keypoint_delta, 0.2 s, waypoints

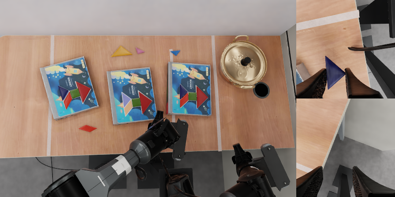R 359 750 -68, 33 93 13, 36 0 -93, 42. L 74 807 20, -3 100 -2, -18 -2 -98, 28. Camera 853, 7 98 19, 100 -7 0

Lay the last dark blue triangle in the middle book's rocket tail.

R500500500498500504501500496 L475486532529500509490500492
